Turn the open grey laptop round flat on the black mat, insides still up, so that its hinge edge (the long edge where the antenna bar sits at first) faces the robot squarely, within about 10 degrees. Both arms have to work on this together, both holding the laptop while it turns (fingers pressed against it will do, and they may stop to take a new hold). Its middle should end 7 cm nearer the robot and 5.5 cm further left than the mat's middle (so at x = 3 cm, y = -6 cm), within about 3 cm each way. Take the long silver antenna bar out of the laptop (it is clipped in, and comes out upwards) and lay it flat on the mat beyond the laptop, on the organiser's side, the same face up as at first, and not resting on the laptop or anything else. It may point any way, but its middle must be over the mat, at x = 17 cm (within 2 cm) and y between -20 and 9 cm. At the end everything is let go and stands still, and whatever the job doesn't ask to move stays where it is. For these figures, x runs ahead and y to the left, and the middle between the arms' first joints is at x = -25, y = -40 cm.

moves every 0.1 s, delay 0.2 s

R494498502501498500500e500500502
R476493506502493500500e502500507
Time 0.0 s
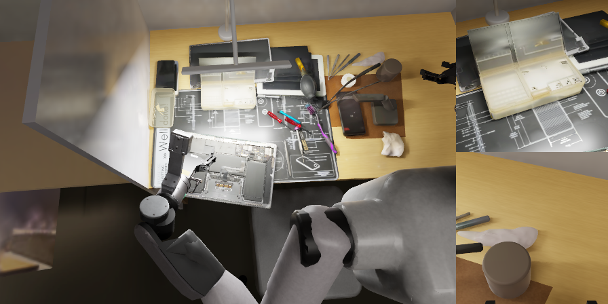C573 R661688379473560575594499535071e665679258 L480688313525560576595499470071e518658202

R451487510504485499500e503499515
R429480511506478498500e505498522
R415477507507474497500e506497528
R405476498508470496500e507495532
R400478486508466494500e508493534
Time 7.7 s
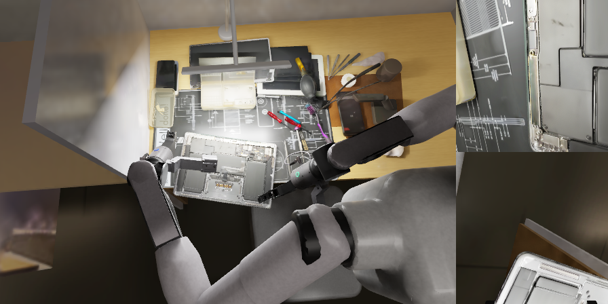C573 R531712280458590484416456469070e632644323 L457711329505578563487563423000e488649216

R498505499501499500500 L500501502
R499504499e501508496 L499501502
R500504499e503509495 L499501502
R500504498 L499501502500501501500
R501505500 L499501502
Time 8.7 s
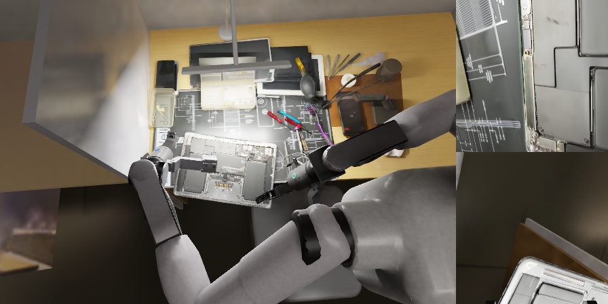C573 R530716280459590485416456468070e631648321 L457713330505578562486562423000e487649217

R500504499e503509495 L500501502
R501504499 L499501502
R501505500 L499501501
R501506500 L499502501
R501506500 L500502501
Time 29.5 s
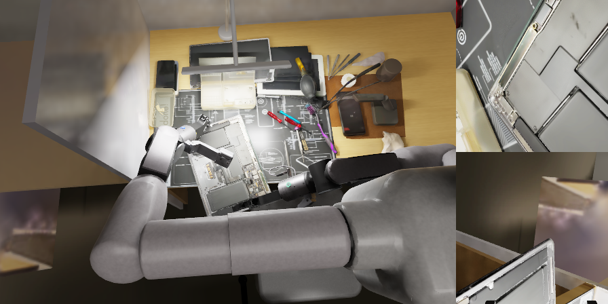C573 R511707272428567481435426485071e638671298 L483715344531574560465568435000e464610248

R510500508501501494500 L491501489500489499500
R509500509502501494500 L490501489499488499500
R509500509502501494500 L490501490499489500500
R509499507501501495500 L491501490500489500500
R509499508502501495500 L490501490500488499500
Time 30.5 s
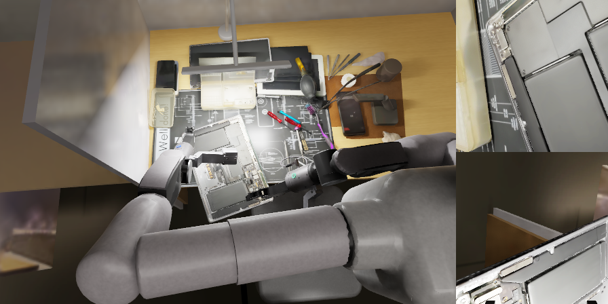C573 R524710281447584489417446485071e637665306 L469715335500573568499568427000e464602242

R503499502501500498500e497489512 L496501495500495500500
R506500504501500496500e496485516 L493501494500492500500
R507500507502500496500 L492501493500491500500
R506501506502501496500 L494501493500492499500
R503500503e496488511 L497501495500496500500
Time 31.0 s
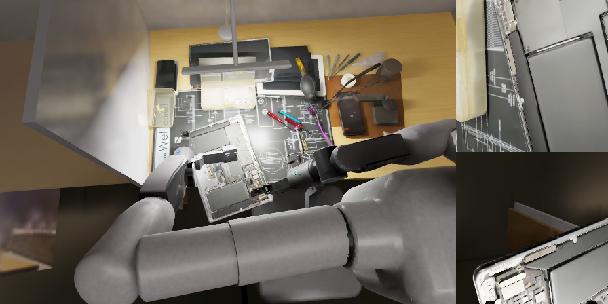C573 R527711284453588492413452485071e635660311 L465715332491573568509568427000e465601242

R502500502501500498500e495484514 L497501496500496500500
R504501506502500497500 L495501496500494500500
R504501504501500497500 L495501496500495500500
R504501503501500497500 L497501497501496500500
R503501503e496485511 L496501497501495500500
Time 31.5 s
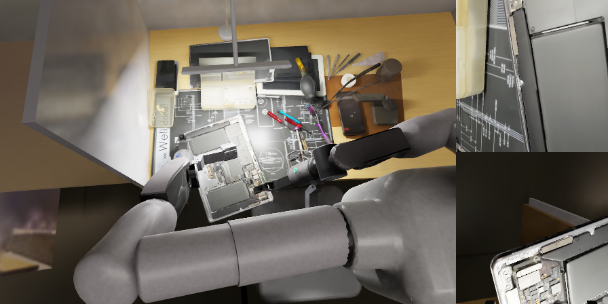C573 R530712286457590493411457486071e634656315 L463716330485573566515568428000e465601241

R502501502500500498500e495483513 L498501497500496499500
R503501505502500498500 L499501498500497499500
R501500503 L498500499500497500500
R501502500 L498501500
R501503500501500499500e496489507 L500502501501499500500
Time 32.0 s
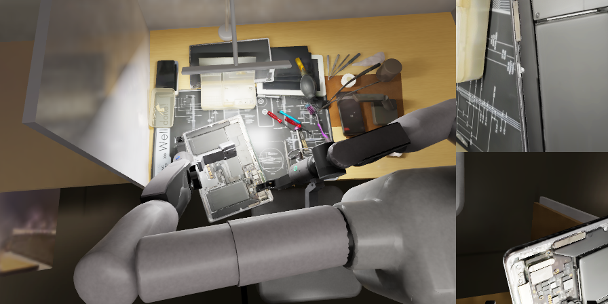C573 R531712287460591494410460486071e633651318 L461716328480573565521568430000e465601242

R501504500e495487508 L499504500501498500500
R499502503 L499505499
R500503501 L499504499500499500500
R500503499 L499504499500498500500
R500504499 L499505499
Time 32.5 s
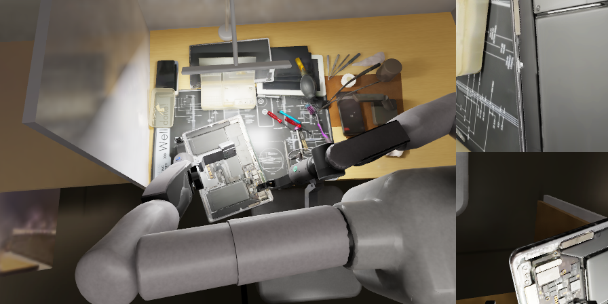C573 R532714287461592495409461486071e632648320 L460718328478573565523569431000e464602242

R500504500e497494503 L500505499500499500500
R500503500500500499500e497493504 L500504499
R500501502 L501502499
L500501499
hold
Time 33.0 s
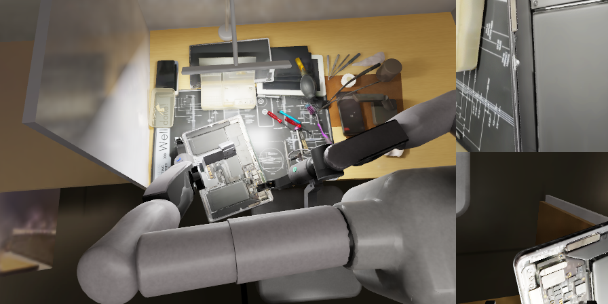C573 R532716287462592495409461486071e631647321 L460719328477573565524569431000e464604243

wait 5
R495503498500498500500 L499503500
R491506496500497500500 L498506499
R492510496 L498507499
R496513496 L500506499
R498515497 L501505500
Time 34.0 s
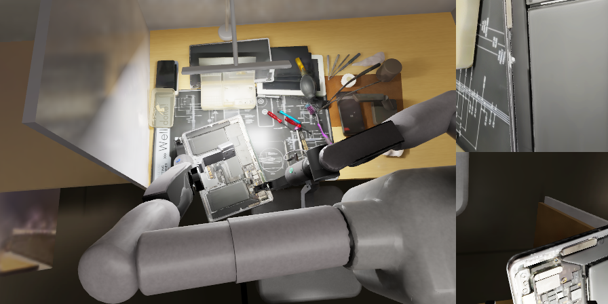C573 R529718287462592494409461484071e629648320 L459721328477573565524569431000e464604243

R498510498 L501504500
R498504498 L501503500
R497501498 L502503500
R497500497 L503502500
R496500497 L504501501
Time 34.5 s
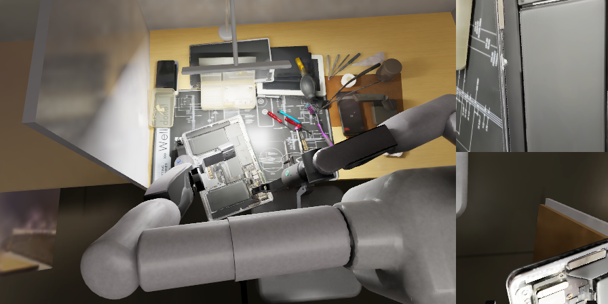C573 R528722286462592494409462484071e628649318 L460723328477573565524569431000e464606244

R496500497499499501500e500506496 L505500502500501499500
R496500496499498501500e500507495 L506500503
R497499495499497501500 L508500505500503499500
R496498495499496502500 L509500507500504499500
R494497493499495503500 L511499509501505499500
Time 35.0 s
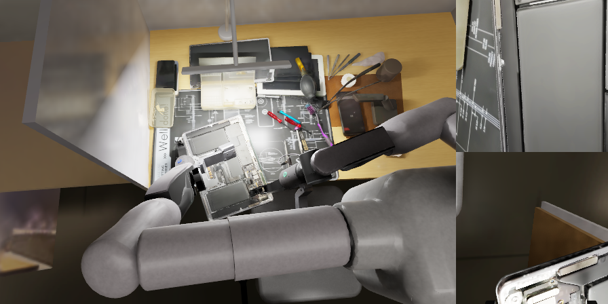C573 R527722285461592492410461481071e627650318 L460723328477573564523568431000e464606245

R494496492499494504500 L513499511501506499500
R493496491499493504500 L514500512501506498500
R500500500500500500500 L500500500500500500500
R500500500500500500500 L500500500500500500500
R499499497
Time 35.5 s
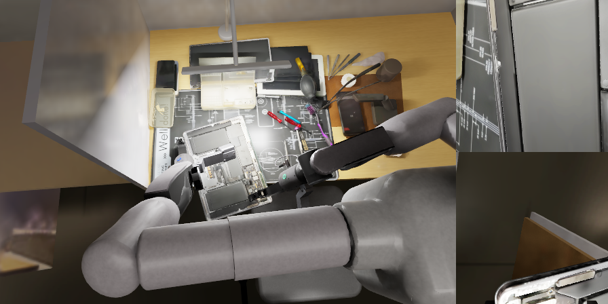C573 R526721282459591489413458475071e627650318 L460723330479573566519569430000e464607245

hold
hold
hold
R501500502500501499500 L500500499500499499500
R502501504501503498500 L499500498500498497500
R500501503501502499500 L500500499
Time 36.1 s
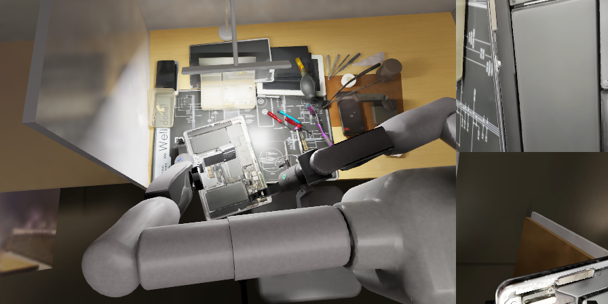C573 R526721282460591488413458475071e627650318 L460723330480573566519569430000e464607245

R497500499500499501500 L502500501
R496499496499498502500 L504500504500502500500
R496498495499497502500e503507496 L506500506500503500500
R495496493499495503500e504508495 L508500508500504500500
R494495491498495504500 L510500509501505499500
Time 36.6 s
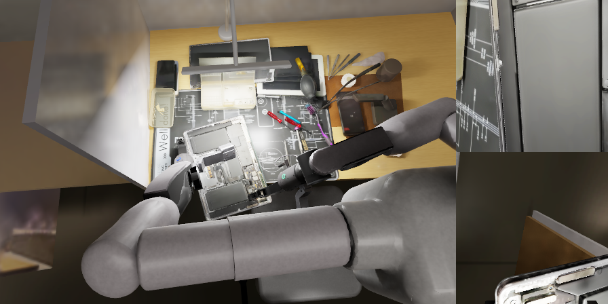C573 R525721282460591488413458473071e627651317 L460723330481573565519568429000e464606245

R494496491498495504500 L512500510501505498500
R495497492499495504500 L513500510501506498500
R496497494499495503500 L513500510501506498500
R495497493499495503500e501507495 L514500510501506498500
R495497494499496503500e502510493 L515500510501506498500
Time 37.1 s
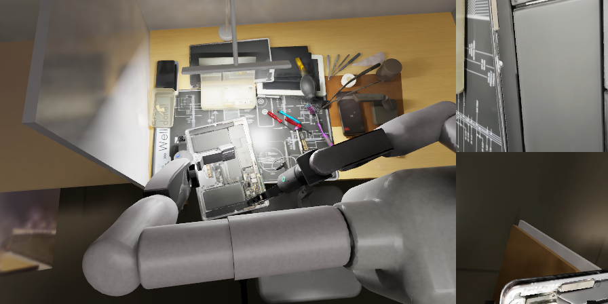C573 R524721278457588482418453466071e628653316 L462723333485573567512568428000e464607245

R494497494498498504500 L515500510502506498500
R494497494498498503500 L515500510502506498500
R494497494498497503500 L516500510501506498500
R493496494498497503500 L517500509501506497500
R493496494498497503500e501508493 L517500509501507497500
